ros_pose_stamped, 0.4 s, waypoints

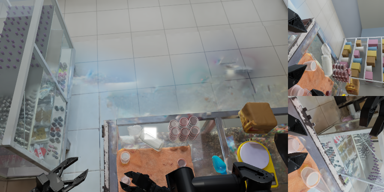R 271 117 94, 36 68 -64, 89 -46 0, 35. L 319 306 158, 67 -66 -34, -71 -71 0, 68. Camera 75 42 1258, 48 0 -88, 1 -100 1
right_pose: {position: {x: 0.2707, y: 0.1169, z: 0.0944}, orientation: {x: -0.774, y: -0.469, z: -0.364, w: 0.222}}
right_gripper: {position: 0.0350}
left_pose: {position: {x: 0.3195, y: 0.3058, z: 0.1582}, orientation: {x: 0.755, y: -0.313, z: 0.533, w: 0.218}}
left_gripper: {position: 0.0681}

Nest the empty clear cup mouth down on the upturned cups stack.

right_pose: {position: {x: 0.2717, y: 0.1167, z: 0.0861}, orientation: {x: -0.775, y: -0.468, z: -0.362, w: 0.222}}
right_gripper: {position: 0.0331}
left_pose: {position: {x: 0.3195, y: 0.3056, z: 0.1585}, orientation: {x: 0.756, y: -0.314, z: 0.532, w: 0.218}}
left_gripper: {position: 0.0682}
